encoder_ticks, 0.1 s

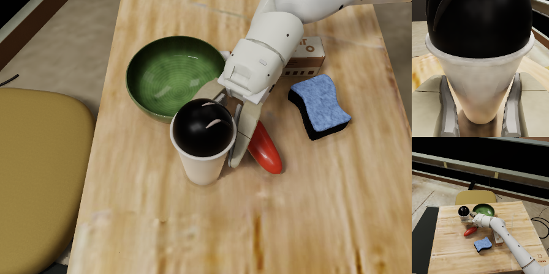R joints -37 98 103 68 -53 41 -48, 673 71 83, 50 81 -31, 85 -52 0, 87. Camera 661 308 559, 2 -47 -88, -100 -6 0
1625,3162,3223,2820,1447,2515,1505,87

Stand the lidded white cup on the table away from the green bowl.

1600,3121,3218,2876,1524,2551,1476,84
